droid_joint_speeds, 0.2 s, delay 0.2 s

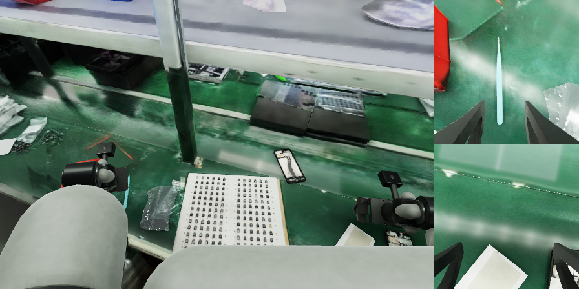R joints 35 26 33 -136 18 74 -16, 365 -388 77, 47 -7 -88, -14 -99 0, 88. L joints 20 23 26 -127 16 74 -12, 451 385 108, 54 9 -84, 16 -99 0, 38. Torso joints 680. Base. Camera 63 60 683, 69 2 -72, 1 -100 -1

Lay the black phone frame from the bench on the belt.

[0.42, 0.20, 0.56, 0.10, 0.39, -0.07, -0.10, 0.00, 0.00, 0.00, 0.00, 0.00, 0.00, 0.00, 0.00, 0.58, 0.000, 0.000, 0.000, 0.00]
